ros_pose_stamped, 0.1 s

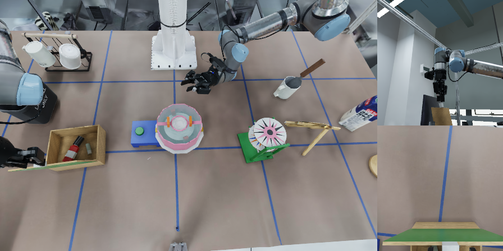R 708 -420 280, -2 0 -100, 10 -100 0, 46. L 386 46 199, 52 -77 37, -83 -56 2, 36. Camera 852 -1 823, -41 6 -91, 6 100 4
right_pose: {position: {x: 0.7076, y: -0.4205, z: 0.2798}, orientation: {x: 0.999, y: 0.048, z: -0.012, w: 0.002}}
right_gripper: {position: 0.0457}
left_pose: {position: {x: 0.3862, y: 0.0461, z: 0.1994}, orientation: {x: 0.497, y: -0.259, z: 0.728, w: 0.395}}
left_gripper: {position: 0.0355}

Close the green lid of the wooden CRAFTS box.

right_pose: {position: {x: 0.7058, y: -0.4204, z: 0.2599}, orientation: {x: 0.999, y: 0.048, z: -0.013, w: 0.002}}
right_gripper: {position: 0.0460}
left_pose: {position: {x: 0.3862, y: 0.0462, z: 0.1993}, orientation: {x: 0.497, y: -0.259, z: 0.728, w: 0.395}}
left_gripper: {position: 0.0358}
